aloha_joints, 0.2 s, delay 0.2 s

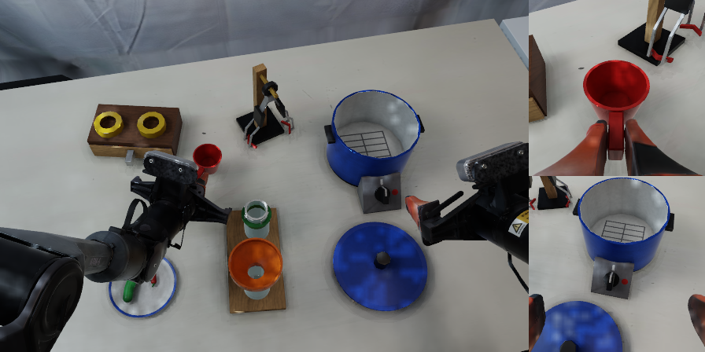R joints 5 45 -22 7 24 -8, 236 -266 196, 76 11 -65, 13 -99 -1, 99. L joints -22 121 -46 2 -39 0, 415 63 55, 75 -43 -49, -52 -85 -5, 10. Camera -9 39 743, 50 -11 -86, -21 -98 0
[-0.380, 2.116, -0.802, 0.038, -0.686, -0.003, 0.10, 0.090, 0.778, -0.391, 0.129, 0.425, -0.134, 0.99]

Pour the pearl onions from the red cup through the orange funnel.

[-0.372, 2.180, -0.826, 0.024, -0.707, -0.040, 0.00, 0.090, 0.778, -0.391, 0.129, 0.425, -0.134, 1.00]
